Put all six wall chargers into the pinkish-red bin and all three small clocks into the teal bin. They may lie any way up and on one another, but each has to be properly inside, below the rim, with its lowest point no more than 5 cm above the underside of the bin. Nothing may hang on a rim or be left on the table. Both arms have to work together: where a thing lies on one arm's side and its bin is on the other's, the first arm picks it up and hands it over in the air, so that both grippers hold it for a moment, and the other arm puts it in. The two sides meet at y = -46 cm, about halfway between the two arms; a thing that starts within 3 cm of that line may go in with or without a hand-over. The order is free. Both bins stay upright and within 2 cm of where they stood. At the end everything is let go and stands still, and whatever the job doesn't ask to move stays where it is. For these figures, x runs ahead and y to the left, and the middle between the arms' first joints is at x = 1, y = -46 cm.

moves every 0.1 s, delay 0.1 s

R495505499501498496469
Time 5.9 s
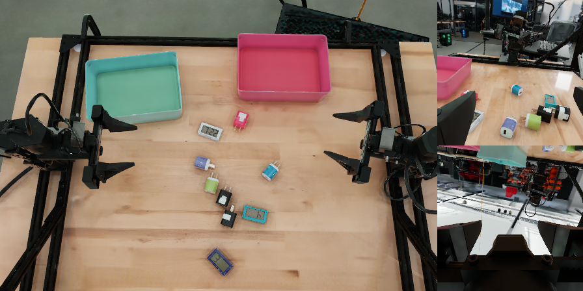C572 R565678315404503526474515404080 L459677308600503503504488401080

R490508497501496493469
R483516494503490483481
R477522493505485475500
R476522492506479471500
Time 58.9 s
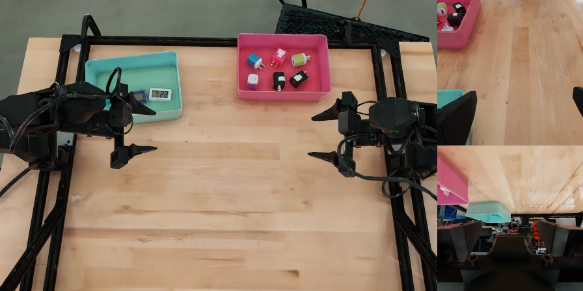C572 R557685315420558512486501401079 L468684318581558507508500400079

hold
hold
hold
hold
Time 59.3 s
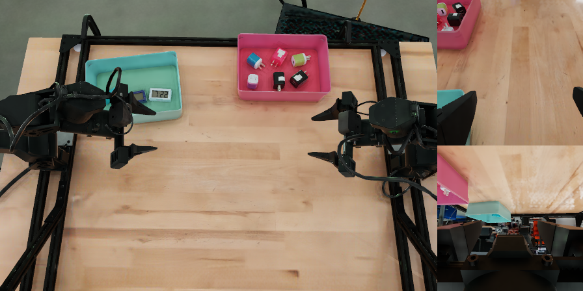C572 R557685315420558512486501401079 L468684318581558507508500400079

done
